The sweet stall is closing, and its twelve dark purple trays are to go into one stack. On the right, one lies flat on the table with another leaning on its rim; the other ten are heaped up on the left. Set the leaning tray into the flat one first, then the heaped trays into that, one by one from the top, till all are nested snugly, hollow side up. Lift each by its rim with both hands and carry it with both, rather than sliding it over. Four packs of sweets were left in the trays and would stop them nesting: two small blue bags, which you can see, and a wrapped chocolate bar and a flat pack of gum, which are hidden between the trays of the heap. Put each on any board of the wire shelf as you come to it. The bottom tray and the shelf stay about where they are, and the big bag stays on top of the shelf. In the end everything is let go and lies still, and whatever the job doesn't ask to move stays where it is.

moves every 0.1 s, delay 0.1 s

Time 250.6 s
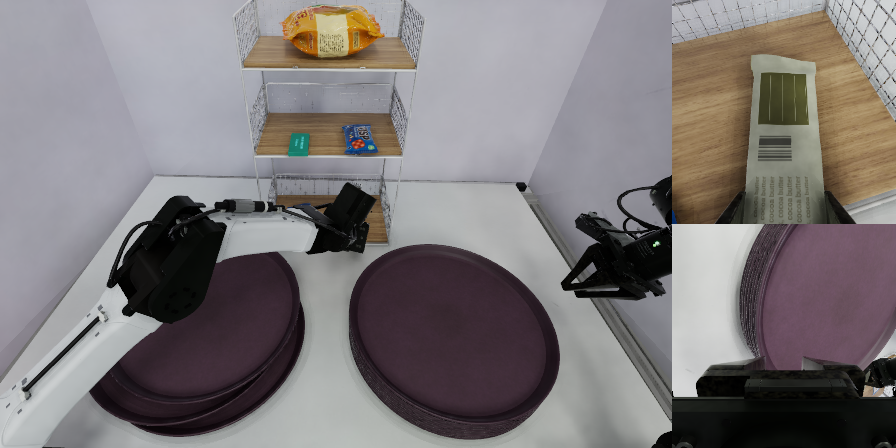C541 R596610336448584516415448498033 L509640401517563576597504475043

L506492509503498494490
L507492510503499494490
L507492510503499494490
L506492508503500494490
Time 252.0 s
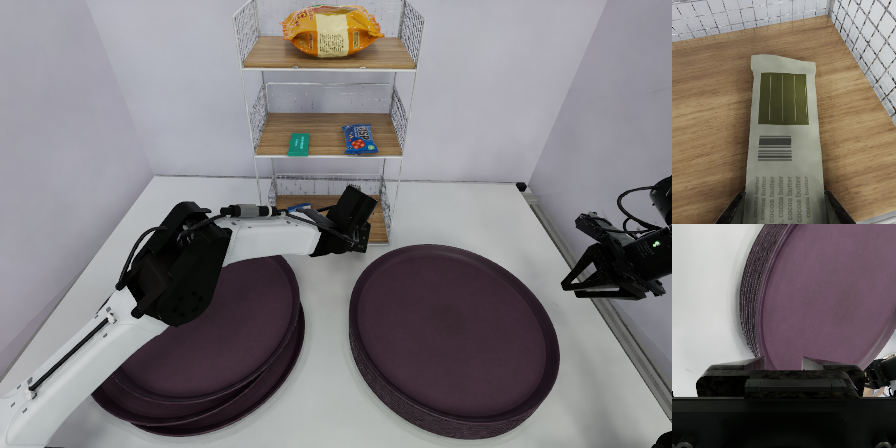C541 R596610336448584516415448498033 L510641403517561578597501477043

L502496501
L501497501
L500498500
L500498500
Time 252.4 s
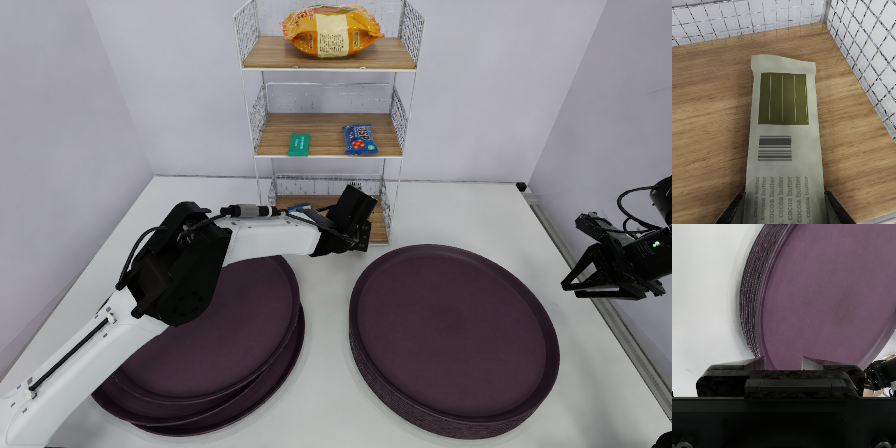C541 R596610336448584516415448498033 L511640403519560578597500477043

hold
L499498500
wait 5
L500499500500500500514
L499500500500500500509
L500499500500500500521
L499498500500500500512
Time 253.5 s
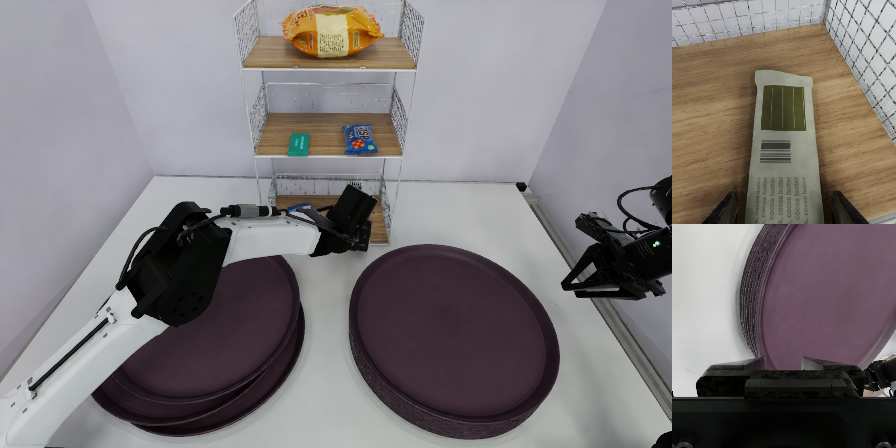C541 R596610336448584516415448498033 L511640403519559578597500477055

R490501499499500500500 L498493496499500500510
R480502498498500501500 L497488492
R466502496495499502500 L495483488
R457501496494499502500 L495477486
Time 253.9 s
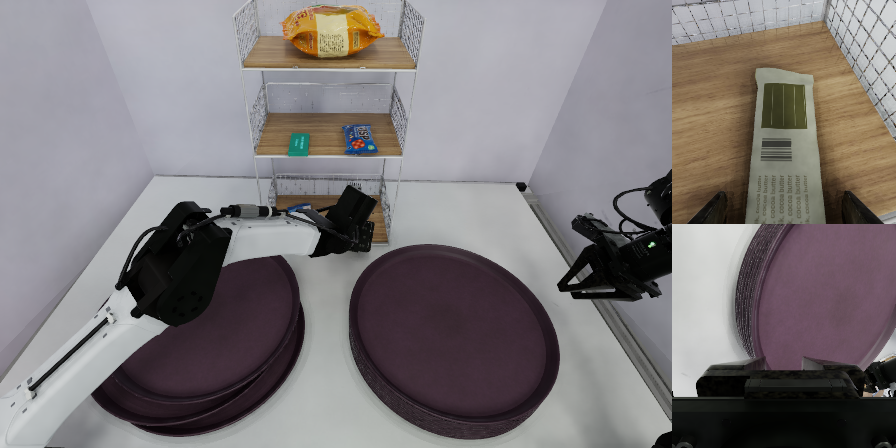C541 R593611335448584514415448499033 L510641403518560578597500477066

R463501498494500502500 L497471489
R463501497493502502500 L494468488502500498500
R462500497493503502500 L489472483
R457500496493502502500 L485476479502500500500
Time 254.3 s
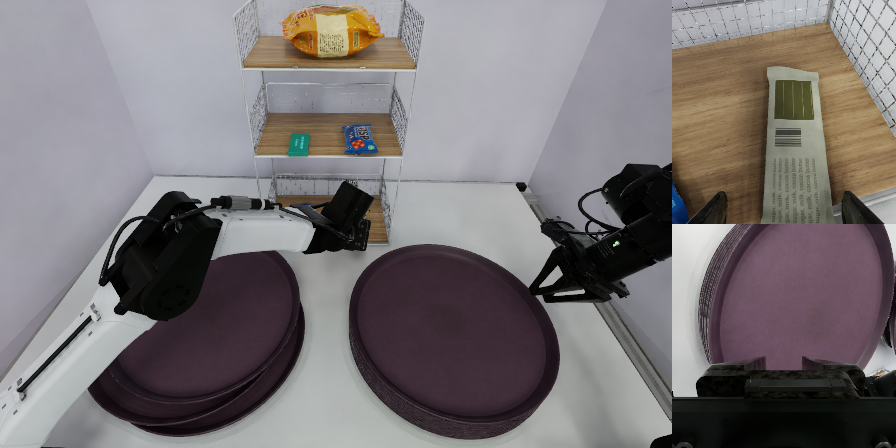C541 R581611334446584507416446499033 L507637400518561577597501477066

R454499496493502502500 L481475477
R454499497493504502500 L478471476503500499500
R455499498493505502500 L475471475503500499500
R454499499494505501500 L471470475504500499500
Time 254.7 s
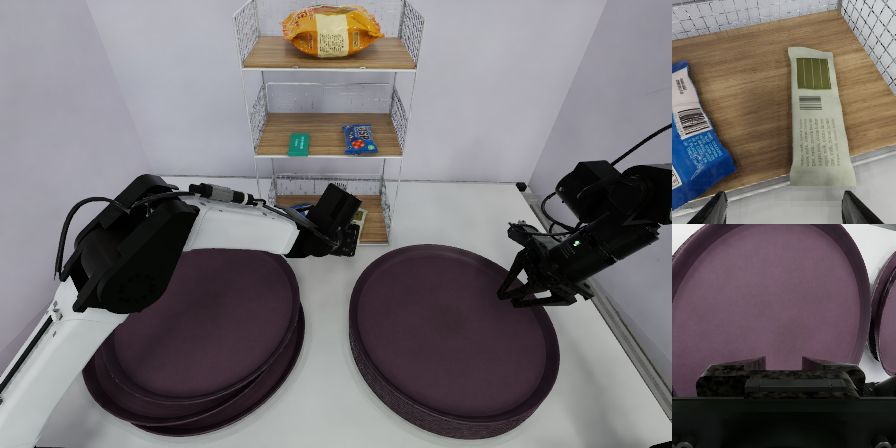C541 R567611331445584500416445501033 L500634393517562576597502477066

R454500500494505501500 L469472476504500498500
R453501502495506501500 L467476476503500499500
R453501505495507501500 L465479478502501500494
R453500507497507500500 L463481479502501500494
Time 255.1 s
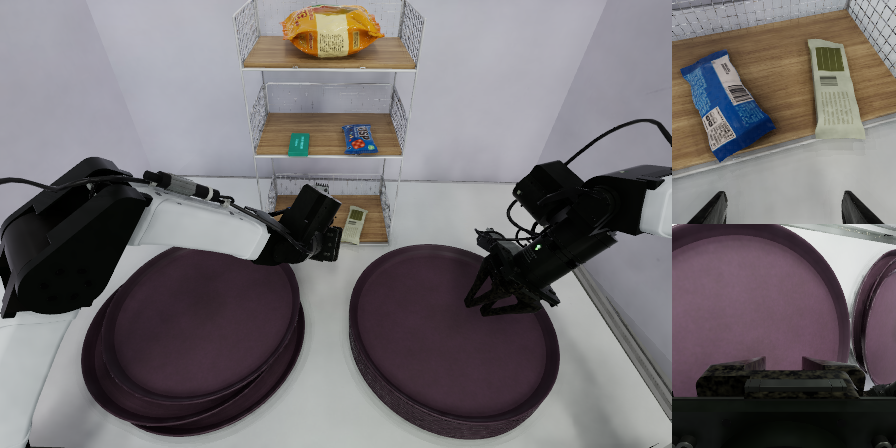C541 R553611327444583495417445506033 L491628384518561577597501476065

R452499509498507501500 L459483480501501500495
R463496512501506501500 L468487487
R462496513502507501500 L468489489500501500494
R460496513503508501500 L466492488499502500495
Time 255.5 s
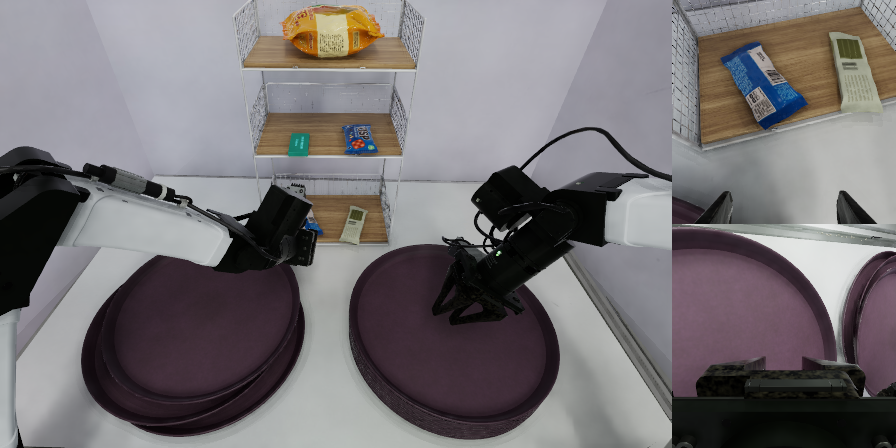C541 R541613324445583492417446511033 L480624378518561577597501476059

R452497511503508501500 L457497483498503501500
R460497512503506501500 L465496487498502501500
R459497514504508501500 L466494490498503500494
R458497515505509501500 L466495490497504499494
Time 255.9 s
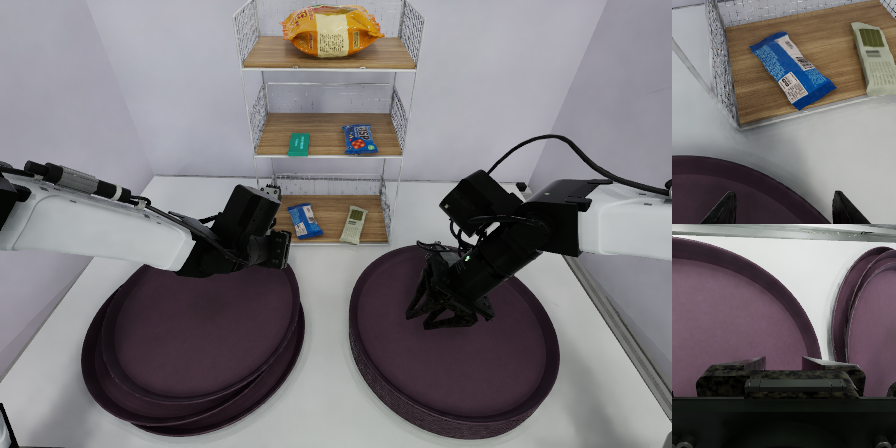C541 R531614323446584494417447515033 L469622374518562576597501476054

R450498512505509501500 L457501485495505500495
R458497511505507501500 L464502488495504501500
R458498514506509501500 L467501489494505500493
R457498515507510501500 L467505488492507500493
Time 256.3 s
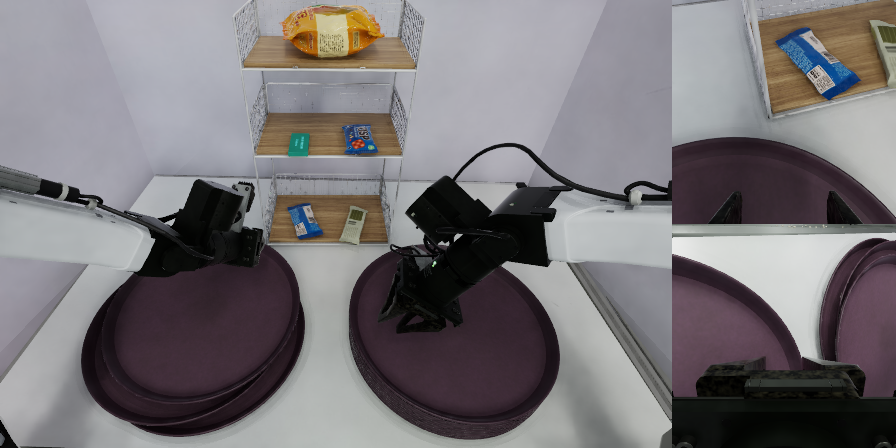C541 R521615323447585497416448518033 L458619372520563575597499476048

R449499514508511501500 L457510484489507501495
R456499513507509501500 L463511484490506502500
R459499514508510501500 L465511483488508501492
R461499515509511501500 L466514481486510500492
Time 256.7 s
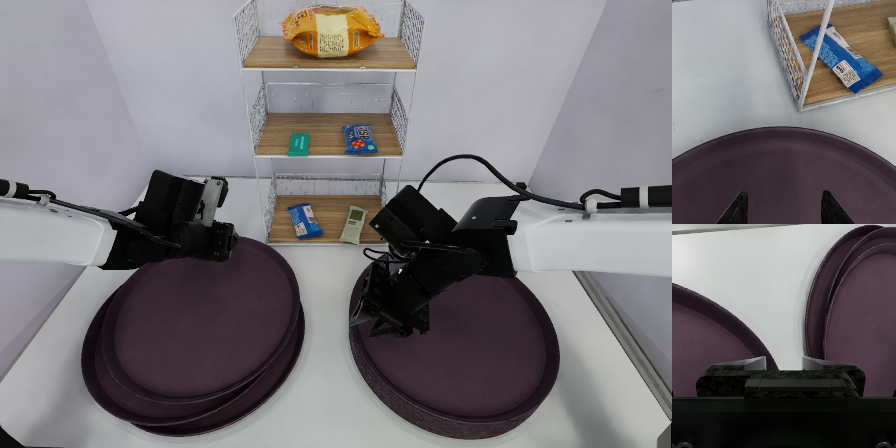C541 R510617322449586503417449522033 L446618372522566572597496474041

R456499515510511502500 L457517480483510500495
R461499512509509502500 L465517481485508500500
R463500513509509502500 L469517478483511499493
R465499515509510502500 L471517477481513497493
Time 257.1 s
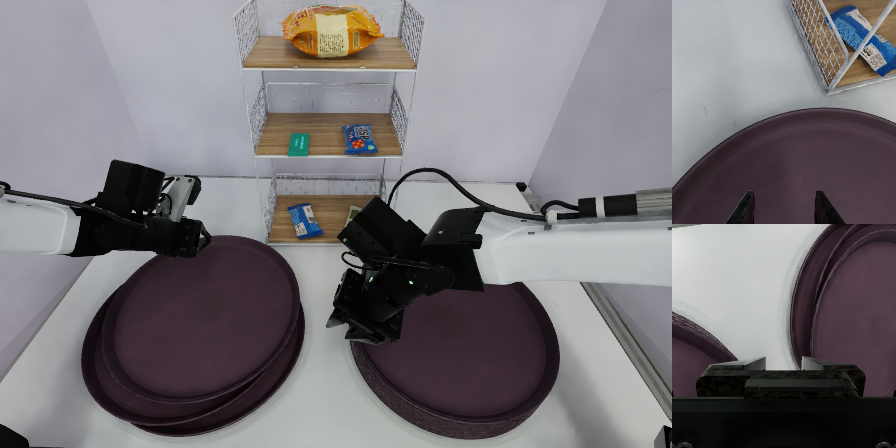C541 R501620322451586511417450525033 L433619371525571566596493472034

R461499515510510502500 L465514478480513496495
R459501512511510502500 L460509482479513495500
R460503511511511501500 L465509482477515493500
R468501512510510501500 L477513480478514494500
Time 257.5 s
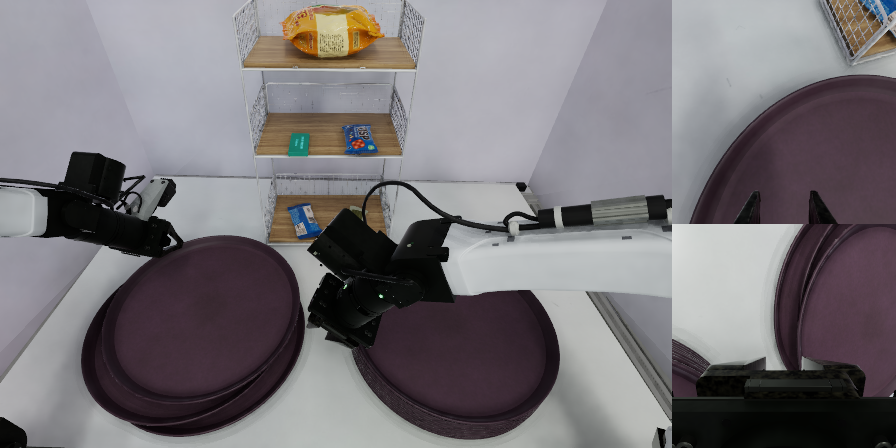C541 R493622323453586519418450528033 L419619369530578554594486468028

R469501513510510502500 L480519475475514493500
R471501514511511502500 L483519471474515491500
R471503514512511502500 L481515474473515490500
R471506512512511501500 L479514475474513489500
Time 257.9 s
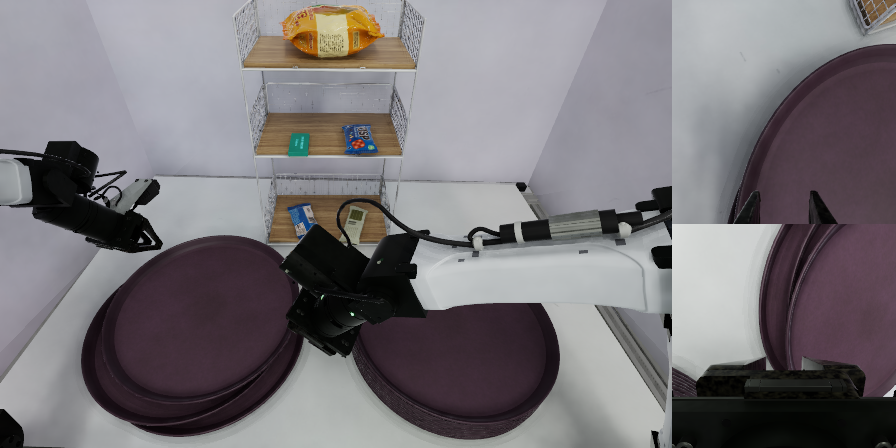C541 R487625324456586527419449530033 L409621369537585538590478463028

R477509511511510501500 L485514472473513489500
R481510512510509502500 L491513470473513488500
R486511512509507503500 L496514471474512488500
R487511511507505503500 L500515472476510488500
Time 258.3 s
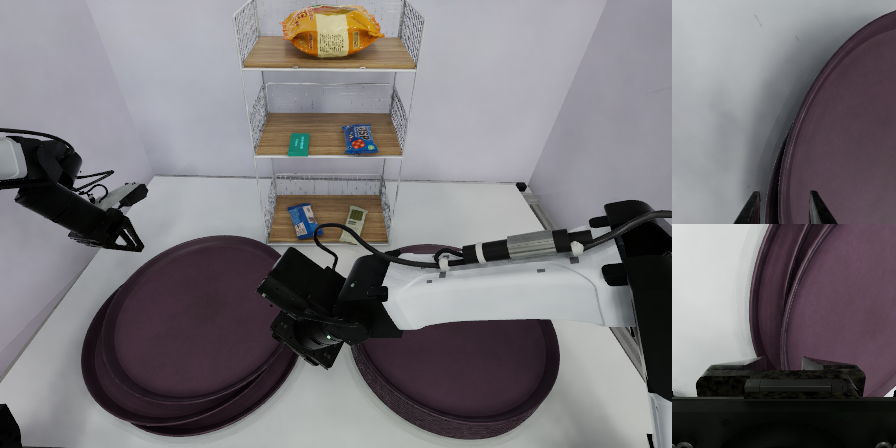C541 R483629324460585535420449532033 L400624369542588520586468460028

R489509509506504503500 L505512472480507489500
R492513506505503502500 L509511474484505490500
R494515505504502501500 L510509478489503491500
R496517503504502500500 L509509483491502492500
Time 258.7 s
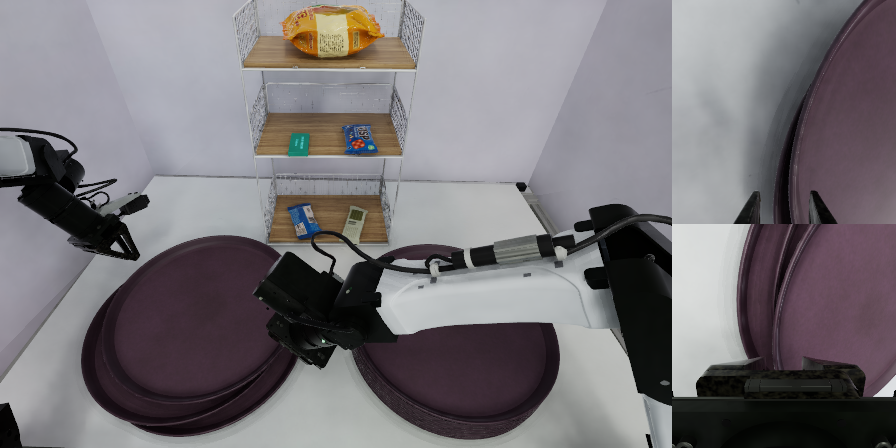C541 R481630326458582538423446533033 L398628366546588507582460459028

R496518503503501499500 L508511485492501492500
R497516503503501499500 L508511485491500493500
R496515502503501499500 L508513485492500493500
R496515502503501499500 L507514485492500493500
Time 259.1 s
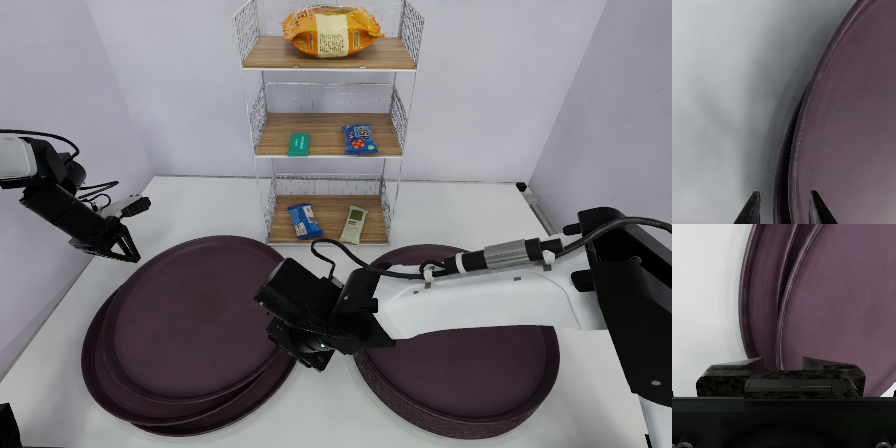C541 R481633326458582539423445533033 L399628366547588506581460458028

R496515501503501499500 L507515485492500493500
R496515501503501499500 L507514484492500493500
R497512501503501499500 L507512483491500493500
R497510501503501499500 L508510483492500493500
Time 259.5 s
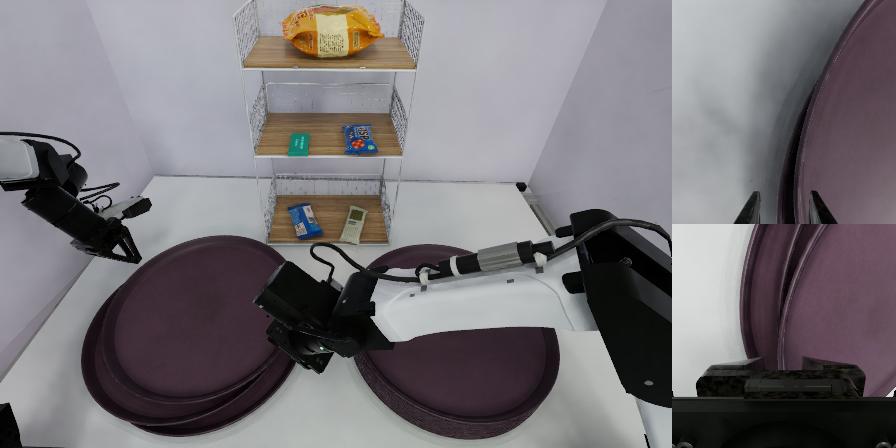C541 R480634326458582539423445533033 L399630366547588506581460458028

R497509501503501499500 L508509483492500493500
R497509501503501499500 L507509483492500493500
R498509501 L507508484492500493500
R499506501 L505505487493500495500
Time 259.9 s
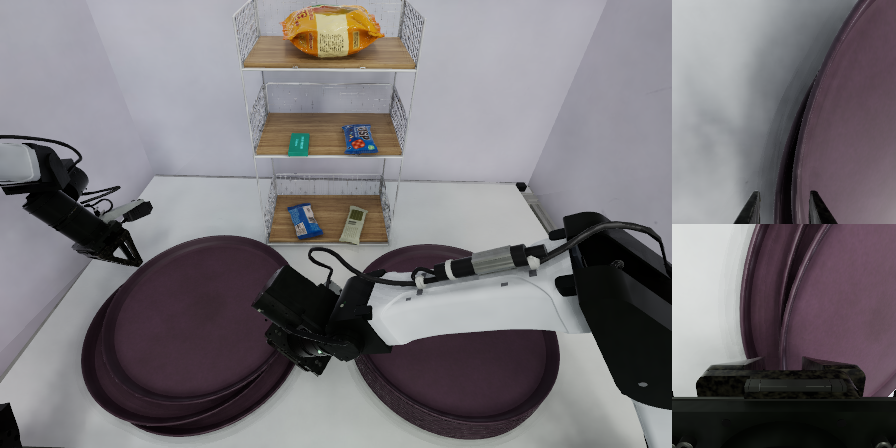C541 R480636326459582540423445532033 L399631365549587504580457459028

R500501502 L504501491495500497500
R500498502 L503498495
R500498501 L502498498
hold
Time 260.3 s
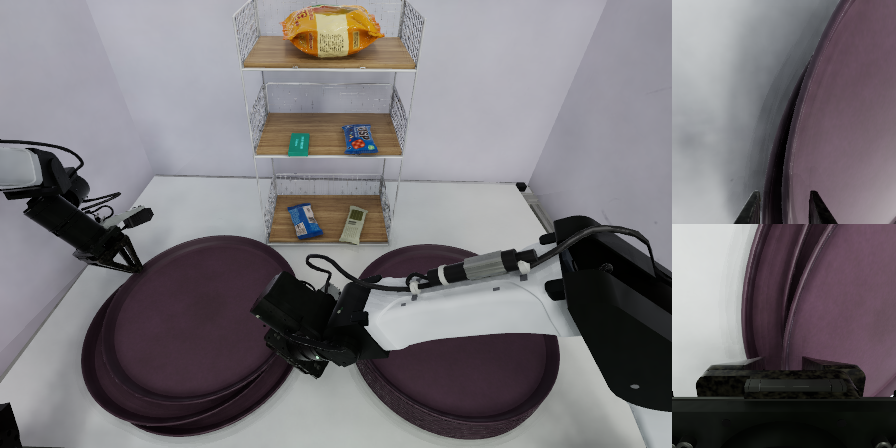C541 R480637327459581541423445532033 L400633362552585500579452461028

hold
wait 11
L499499501
L499499501
R498501501500500500485 L501501501501499500490
